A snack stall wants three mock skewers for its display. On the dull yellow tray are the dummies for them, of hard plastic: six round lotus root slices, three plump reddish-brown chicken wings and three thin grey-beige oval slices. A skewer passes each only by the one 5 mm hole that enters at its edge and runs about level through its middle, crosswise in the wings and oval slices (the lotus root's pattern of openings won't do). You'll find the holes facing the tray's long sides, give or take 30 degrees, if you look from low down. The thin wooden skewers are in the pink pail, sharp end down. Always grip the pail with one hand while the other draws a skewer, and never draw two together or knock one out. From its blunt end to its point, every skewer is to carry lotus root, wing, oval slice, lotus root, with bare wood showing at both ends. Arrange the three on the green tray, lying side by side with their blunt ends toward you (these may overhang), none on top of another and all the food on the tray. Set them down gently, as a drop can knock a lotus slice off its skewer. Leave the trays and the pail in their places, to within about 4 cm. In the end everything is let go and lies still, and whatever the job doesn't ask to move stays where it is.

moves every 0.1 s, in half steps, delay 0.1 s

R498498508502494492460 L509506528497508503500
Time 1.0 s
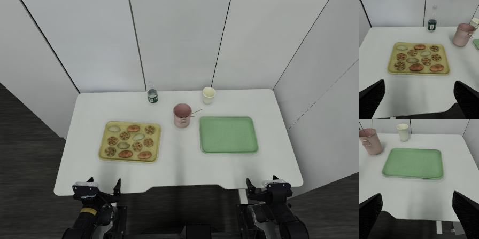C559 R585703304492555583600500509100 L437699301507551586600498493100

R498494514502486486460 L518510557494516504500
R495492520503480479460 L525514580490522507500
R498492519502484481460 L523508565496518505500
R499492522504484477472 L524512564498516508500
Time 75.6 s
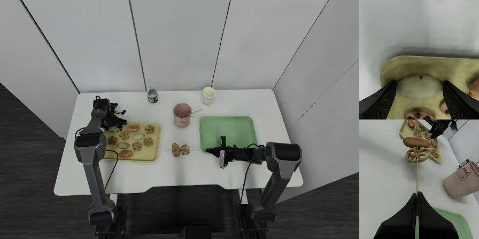C559 R540741347413540529500441581001 L418755383500600498600500498068

L528422486511518501500
L550414481513532501500
L566418482514544502500
L573430480517548501500
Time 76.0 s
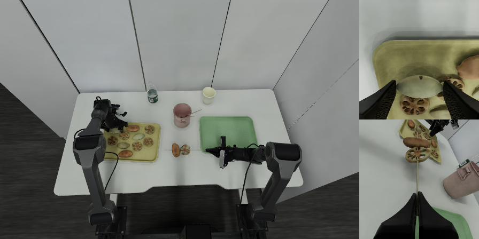C559 R540741347413540529500441581001 L424749377501600497599499486068

L569440479515550500500
L566444482517550501500
L563444483515550500500
L563446483515548500500
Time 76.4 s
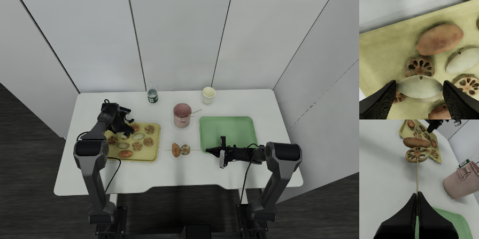C559 R540741347413540529500441581001 L435746370501600497592498460068

L562450484515548500500
L560452484515548500500
L559454485516550499500
L558456485514550498500
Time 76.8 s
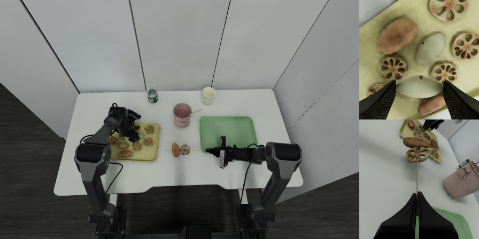C559 R540741347413540529500441581001 L444744364500600497578498438068

L558460485514550498500
L558460485514550498500
L558464485514550498500
L555464486514550498500
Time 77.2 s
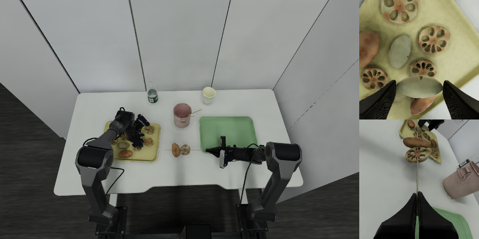C559 R540741347413540529500441581001 L452744358500600497559497419068

L555468486514548498500
L554470487514548498500
L554472487515550496500
L553474489515550496500
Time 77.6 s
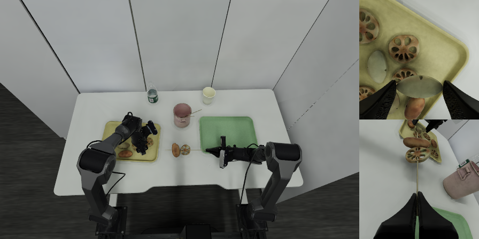C559 R540741347413540529500441581001 L460744352500600497536497407068

L552476488515550496500
L548476491515546496500
L538474498515534496500
L535472505513524495500
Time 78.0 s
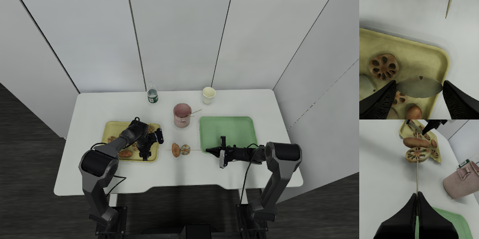C559 R540741347413540529500441581001 L466746348500600498512497401068

L534470511511516494500
L534468513511514494500
L532468512511512496500
L533470515509510495500
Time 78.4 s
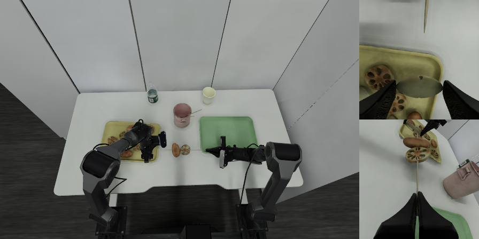C559 R540741347413540529500441581001 L470746346500600498505498400068

L533470515509510495500
L532470517509510495500
L528470515507508494500
L521470516507506494500
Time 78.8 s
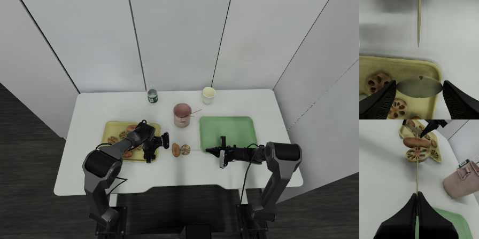C559 R540741347413540529500441581001 L473746346501600498501498400068

L517470516509504495500
L515468516509504495500
L514468517509502495500
L512468517509502495500
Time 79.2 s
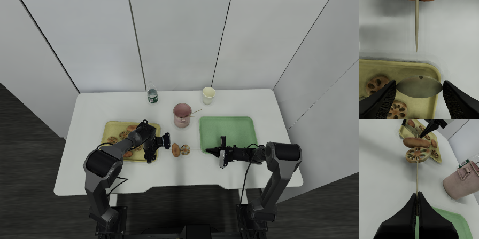C559 R540741347413540529500441581001 L473746346501600498500498400068

L511472514509502495500
L507478508506502496500
L505486504
L501494503
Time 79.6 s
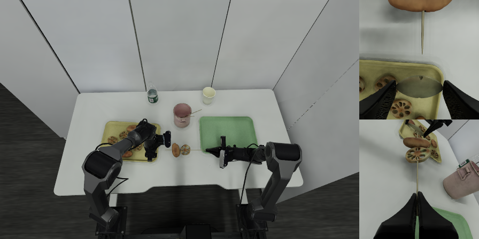C559 R540741347413540529500441581001 L475743348503600501499501400068

hold
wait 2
L505492498504492502500
L512486497505486502500
L517488497503486503500
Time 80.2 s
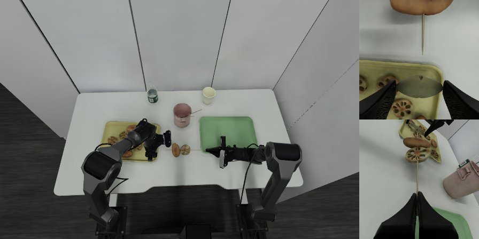C559 R540741347413540529500441581001 L476742348503600502501502400068

L513492500501492503500
L508498502
L508502502497498503500
L508504502
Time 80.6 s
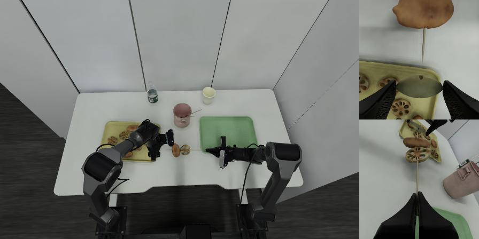C559 R540741347413540529500441581001 L478740348503600503504503400068

L504506500
L501510498
L499510497
L499510497
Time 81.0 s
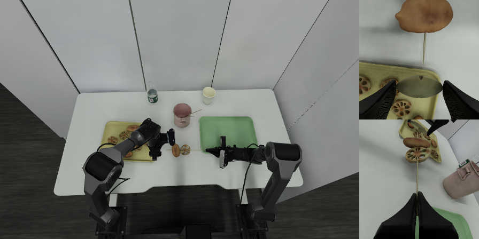C559 R540741347413540529500441581001 L479739348503600502504502400068

L498510499
L498510499
L498508499
L498506499
hold
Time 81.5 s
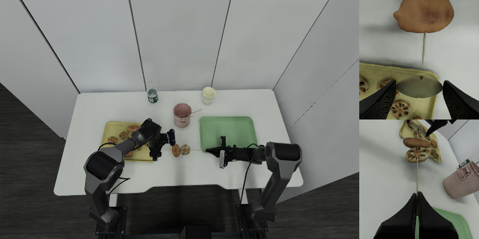C559 R540741347413540529500441581001 L479741348502600501505501400068

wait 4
L504500500498504499500
L509502500498506499500
L511500501498506499500
L513500500
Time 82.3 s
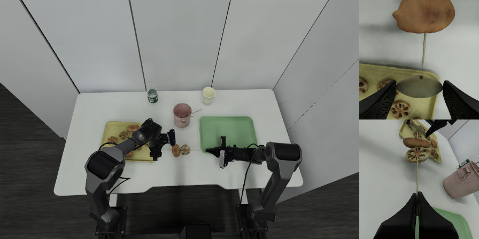C559 R540741347413540529500441581001 L480741348501600501504501400068

L513498500496504498500
L512498499
L512498497
L512498497496502498500
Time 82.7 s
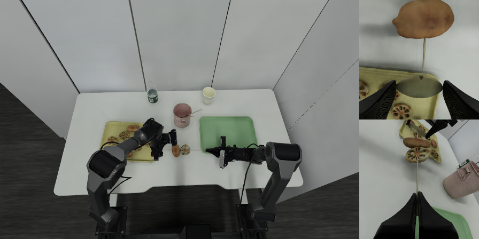C559 R540741347413540529500441581001 L481741348501600500503500400068

L514498498
L514498498495500498500
L514498498
L514496498
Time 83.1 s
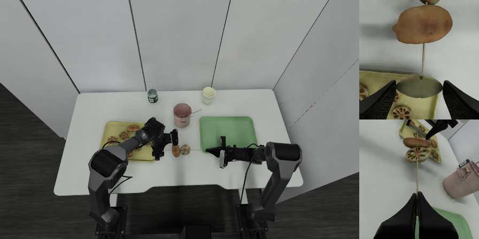C559 R540741347413540529500441581001 L483741348501600498502498400068

L517496497495500498500
L519496498495500498500
L523498497
L525498498501500498500
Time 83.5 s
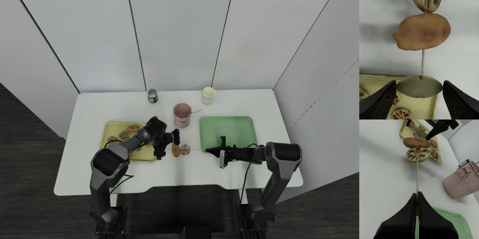C559 R540741347413540529500441581001 L485741348501600497502497400068

L532496497513498500500
L538494500525498498500
L544492500533496500500
L547488499537496501500
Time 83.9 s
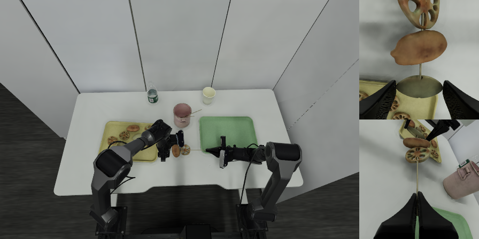C559 R540741347413540529500441581001 L490741347499600506502506400068

L547486499539496502500
L542484499536496503500
L536486499530496503500
L531486499524496500500
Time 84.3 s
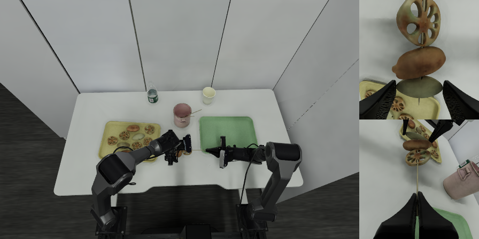C559 R540740347413539528499441580001 L497740347495597524503525403068

L527488499521498498500
L524490500519500498500
L522492501516500499500
L523492502516500499500
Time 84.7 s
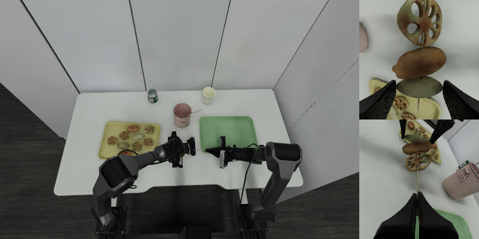C559 R540740347412539528500441581001 L500739347493594534504534406068

L524494500516500499500
L520494500512500499500
L513496500508500497500
L509496500
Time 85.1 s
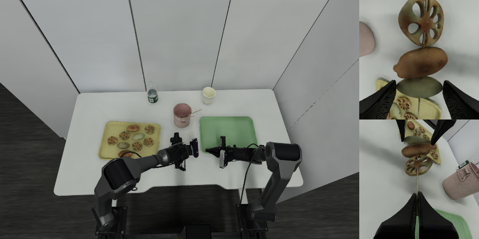C559 R540740347412539528500441581001 L502739347492591540504540409068

L506496501
L506496501
L506498501
L507498499
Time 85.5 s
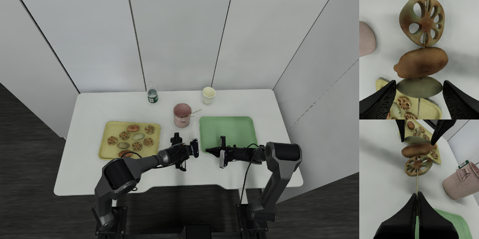C559 R540740347412539528500441581001 L502739347492591540505541409068

L504498500
L503496499
L503496499
L503496499
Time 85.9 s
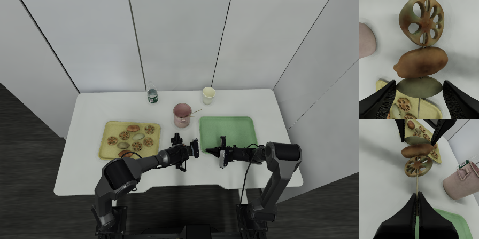C559 R540740347413539529500441581001 L503739347493591541504541409068

L502496501
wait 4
L500498500500500500516
L500498500500500500516
L500500500500500500509
